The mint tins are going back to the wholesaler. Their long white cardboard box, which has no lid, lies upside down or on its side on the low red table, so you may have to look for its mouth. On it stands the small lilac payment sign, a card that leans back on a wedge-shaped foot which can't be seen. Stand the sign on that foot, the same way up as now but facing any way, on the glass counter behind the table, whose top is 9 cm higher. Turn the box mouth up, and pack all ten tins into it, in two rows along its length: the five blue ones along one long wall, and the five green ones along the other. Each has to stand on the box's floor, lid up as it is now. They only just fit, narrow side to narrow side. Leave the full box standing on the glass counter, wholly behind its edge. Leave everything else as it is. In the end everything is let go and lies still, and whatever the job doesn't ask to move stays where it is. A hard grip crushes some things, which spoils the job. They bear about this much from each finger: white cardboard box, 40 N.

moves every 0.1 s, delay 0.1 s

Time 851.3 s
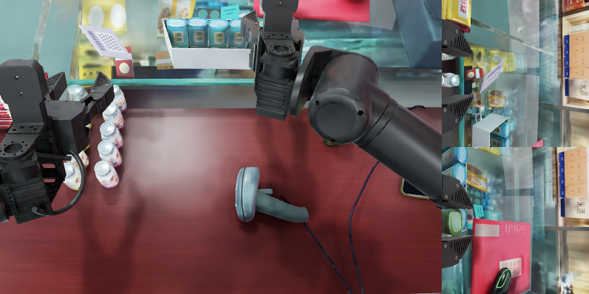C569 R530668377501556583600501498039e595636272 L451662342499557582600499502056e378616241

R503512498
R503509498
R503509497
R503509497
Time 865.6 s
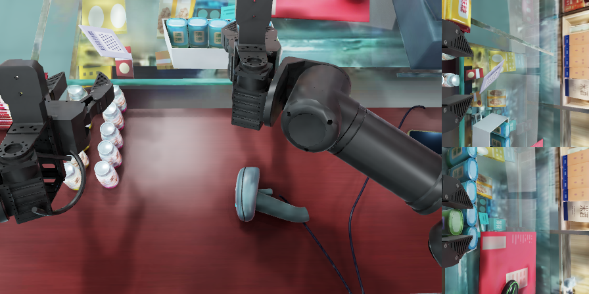C569 R521672375501557582600500498039e589639274 L451663342499557582600499502056e378616241

hold
hold
R500500500500500500518
R500500500500500500518
R500500500500500500514
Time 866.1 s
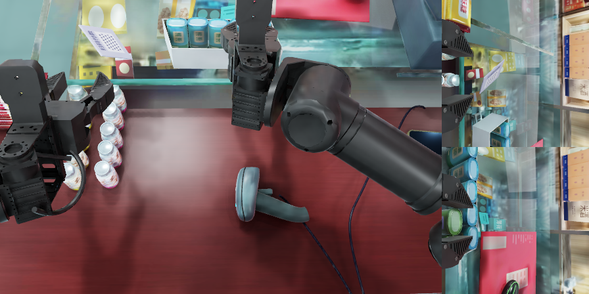C569 R521672375501557582600500498050e589639274 L451663342499557582600499502056e378616241

R500500500500500500506
hold
hold
hold
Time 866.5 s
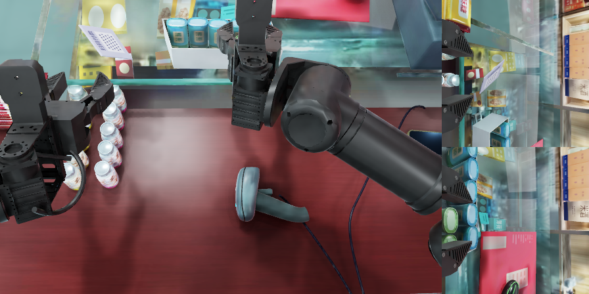C569 R521672375501557582600500498055e590639273 L451663342499557582600499502056e378616241

hold
R505492492
R510485484
R518484480
R523488478
R528494478
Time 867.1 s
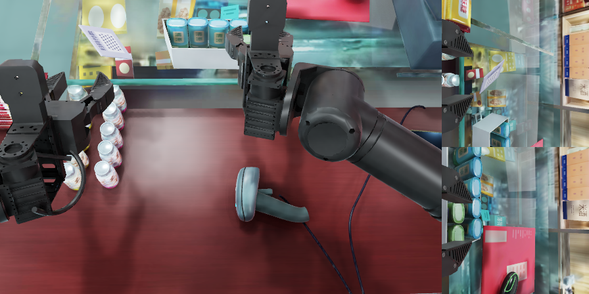C569 R528666368501557582600500498056e597638270 L451663342499557582600499502056e378616241

R528496478500501500500
R530500479
R529502480500501500500
R531505480
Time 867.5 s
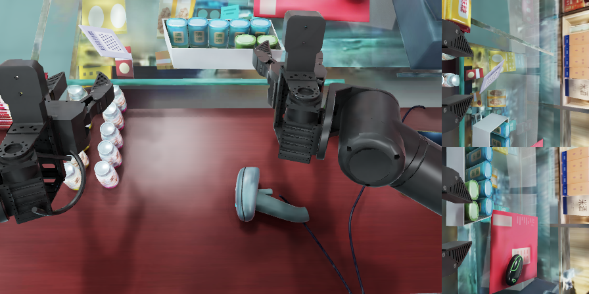C569 R540666359503557582600500497056e609637262 L451663342499557582600499502056e378616241

R530506480500502500500
R531509481
R529511482
R530513483500501500500
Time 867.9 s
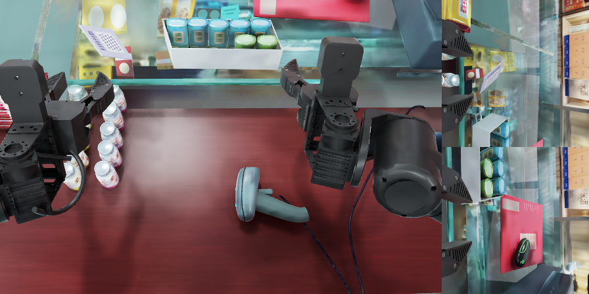C569 R552669352504557582600500495056e619635252 L451663342499557582600499502056e378616241

R530515483500502500500e519496473
R528519484e517497474
R527523486499502500500
R516515491
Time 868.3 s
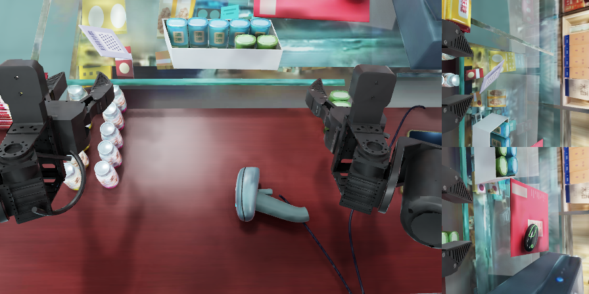C569 R563676346505556582600501493056e626633243 L451663342499557582600499502056e378616241

R511515494
R510517495
R513521493
R508514496
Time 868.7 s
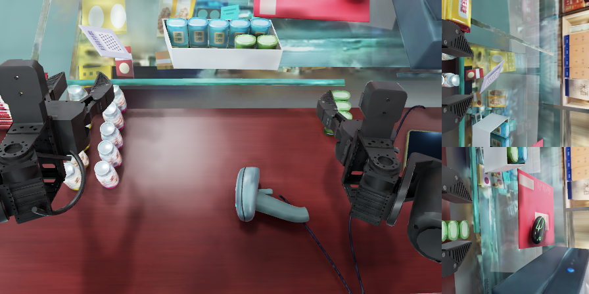C569 R567682344506556582600501493056e629632238 L451663342499557582600499502056e378616241

R505512498
R504512500
R504513499
R503510499
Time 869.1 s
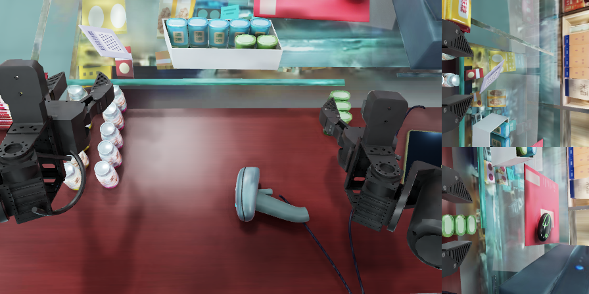C569 R569686343506557582600500493056e629633237 L451663342499557582600499502056e378616241

R502509500
R502509500
R501509500
R501509499
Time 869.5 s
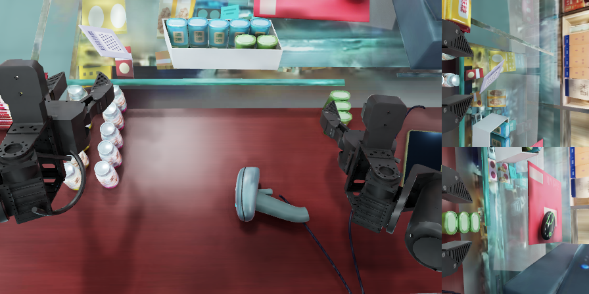C569 R570689343506557582600500492056e629633236 L451663342499557582600499502056e378616241

R501506499
R500503500
hold
hold
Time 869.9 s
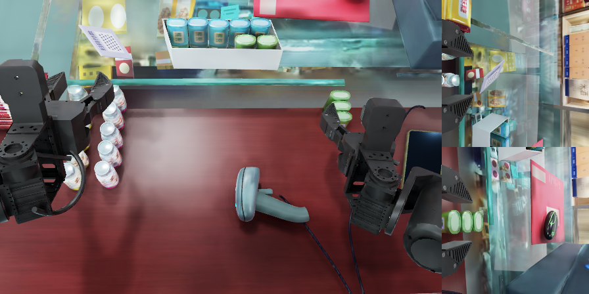C569 R570690343506557582600500492056e629634236 L451663342499557582600499502056e378616241

hold
R500506503
R500510504500499500500
R501512504
R501508502
R500506501
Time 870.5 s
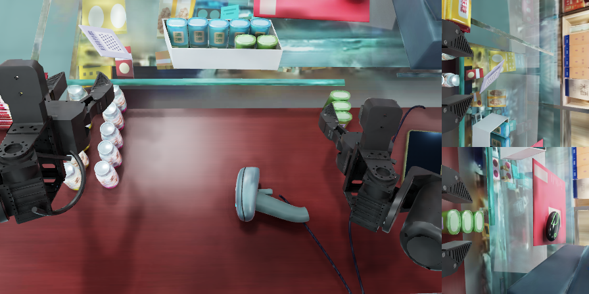C569 R570694345505557582600500493056e628635237 L451663342499557582600499502056e378616241

R500506502500499500500
R500508502
R501508502
R500508502
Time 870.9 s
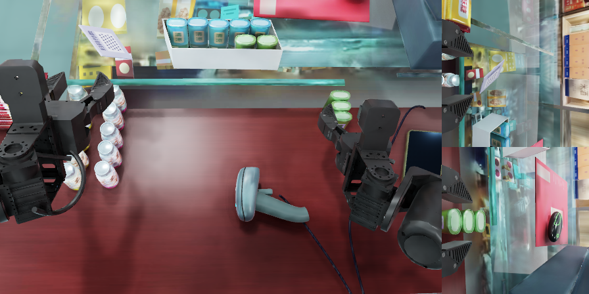C569 R570696346505557582600500494056e627636237 L451663342499557582600499502056e378616241

R500505502
R500502500499499500474
R499501500500499500474
R501499500500500500480
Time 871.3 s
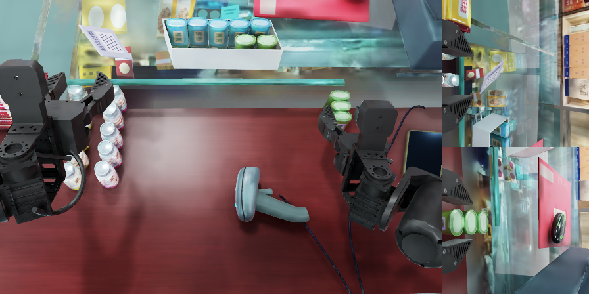C569 R570698346504557582600500495039e627637237 L451663342499557582600499502056e378616241

R500500500500500500491
R500499501500500500491
R500499500500500500491
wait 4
R498488499
R497476497
R490459499
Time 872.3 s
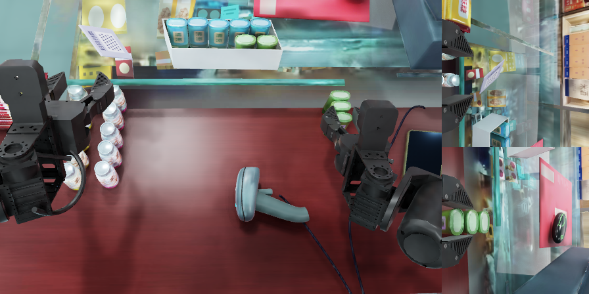C569 R570694345504558581600500495039e627635238 L451663342499557582600499502056e378616241

R486452500
R475448504
R470448508
R464455510
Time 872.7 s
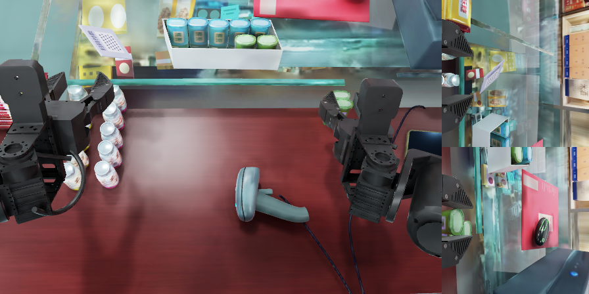C569 R562676345505559581600499494039e626633243 L451663342499557582600499502056e378616241

R465462512502498501490
R468471512
R472475513e477511524
R471479513e475510524
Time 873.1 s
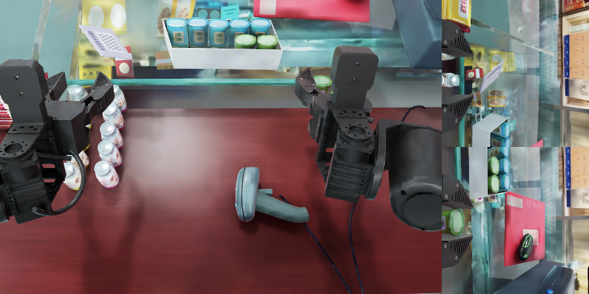C569 R550664349504558582600499496039e618636253 L451663342499557582600499502056e378616241

R470481514
R471483515501499501490
R470485515
R470488515
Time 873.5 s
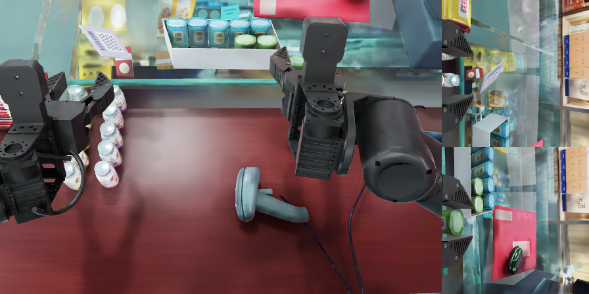C569 R538658354503557582600500496039e607638263 L451663342499557582600499502056e378616241

R469489516500499500490
R470491518
R471491519
R471493520500499500490
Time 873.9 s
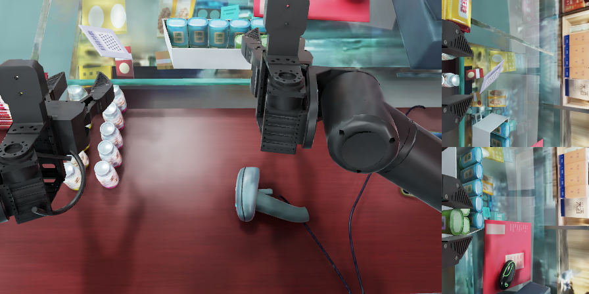C569 R526654361502557582600501497039e596637271 L451663342499557582600499502056e378616241

R471495521
R484497513
R486499511
R485500514
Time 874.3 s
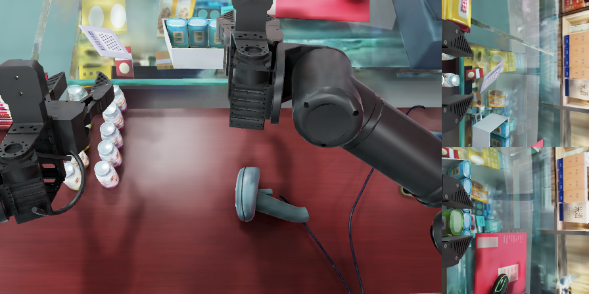C569 R519653368502557582600501497039e587635276 L451663342499557582600499502056e378616241

R483500514
R491499509
R493500508
R492501508e494492505
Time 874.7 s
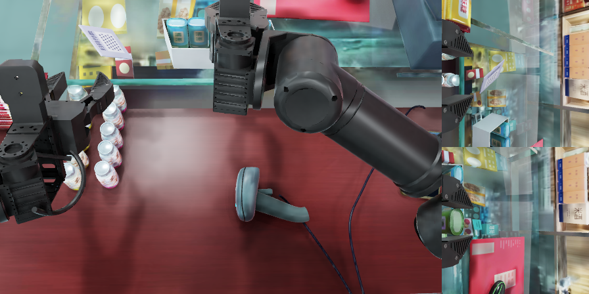C569 R514653372502557582600501498039e583633278 L451663342499557582600499502056e378616241

R492501508e495492505
R495500507
R495500506
R494501506
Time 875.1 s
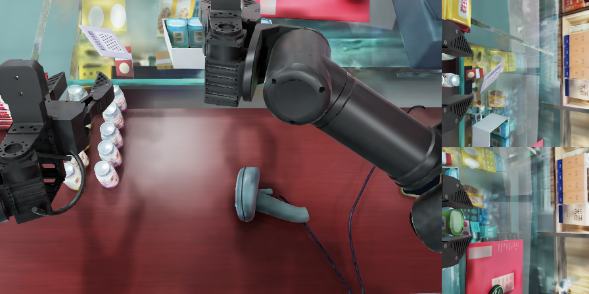C569 R511653375501557582600500498039e580631280 L451663342499557582600499502056e378616241

R494501506
R495501506
R497500503
hold
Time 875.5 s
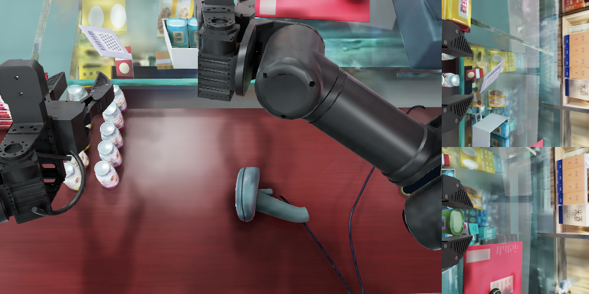C569 R510653377501557582600500498039e578631281 L451663342499557582600499502056e378616241

hold
hold
R499507500
R499514500
R499525499
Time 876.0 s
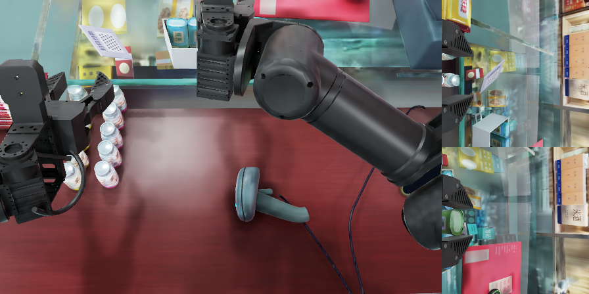C569 R509655377501557582600501498039e578632280 L451663342499557582600499502056e378616241

R500529498
R501522498
R501518498
R502517500
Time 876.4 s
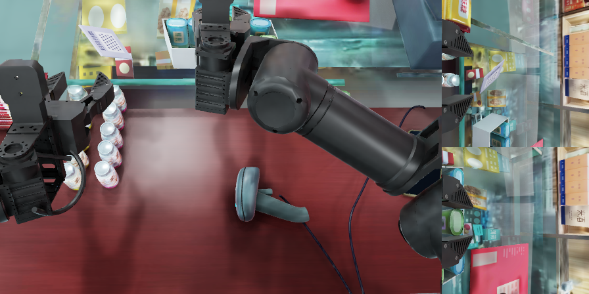C569 R509662377501557582600501498039e578635279 L451663342499557582600499502056e378616241

R503519499
R503512499
R503509498
R503509498
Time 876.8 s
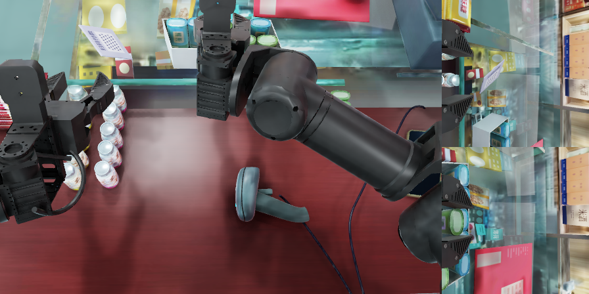C569 R509667376501557582600501498039e579637278 L451663342499557582600499502056e378616241

R504510497
R503509497
R503508497
R503509496
